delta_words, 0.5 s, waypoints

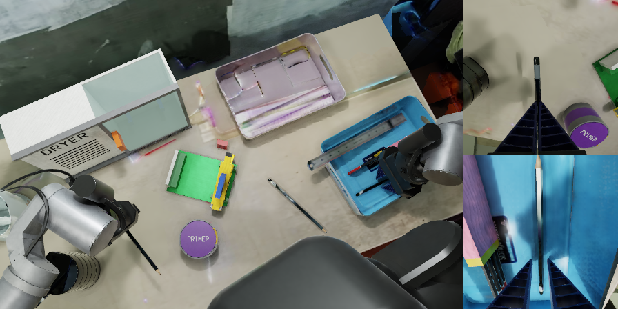R 384 966 175, -1 100 0, 45 1 -90, 23. L -243 880 52, -1 100 4, 77 -2 64, 5. Camera 982, 0 97 25, 100 0 0

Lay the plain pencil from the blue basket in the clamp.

R down 1 close 23 L right 14 up 14 away 62 tipaway 2 ccw 21 tipright 1 close 5
